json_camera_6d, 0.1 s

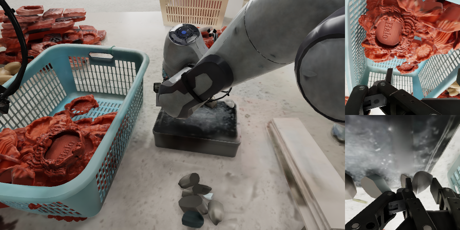R 0 -59 851, -7 36 93, -100 -2 -6, 31. L -348 -8 434, -3 35 94, -100 5 -5, 88. Camera 672, 0 -75 -66
{"right": {"position": [0.000, -0.059, 0.851], "rotation": [0.001, 0.933, -0.361, -0.998, -0.023, -0.064], "gripper": 0.031}, "left": {"position": [-0.348, -0.008, 0.434], "rotation": [0.063, 0.935, -0.348, -0.997, 0.047, -0.054], "gripper": 0.088}}

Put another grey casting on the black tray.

{"right": {"position": [-0.009, -0.045, 0.877], "rotation": [0.034, 0.935, -0.354, -0.996, 0.001, -0.092], "gripper": 0.000}, "left": {"position": [-0.348, -0.008, 0.434], "rotation": [0.062, 0.935, -0.348, -0.997, 0.047, -0.054], "gripper": 0.088}}
